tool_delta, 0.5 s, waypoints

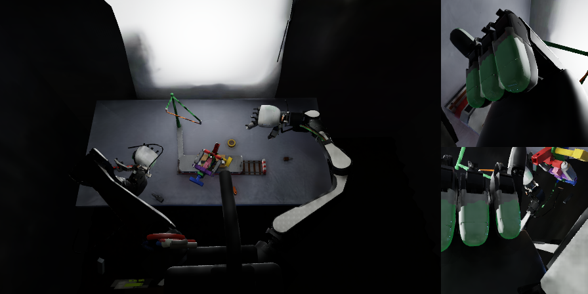R 197 1033 616, -37 87 -33, 91 28 -30, 85, tips 25 125 70, 31 14 81, 15 70 -3, 30 67 -19, 44 66 -31. L -332 1139 500, -34 90 27, 37 -14 92, 31, tips 7 -103 86, 6 -47 89, 16 -80 19, 36 -79 13, 54 -79 7. Camera 1203, 2 89 46, 100 -2 0

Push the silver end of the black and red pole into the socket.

R500500500500500500504t500499500i500501500 L557473551535496456509t500499500i500501500r500500500
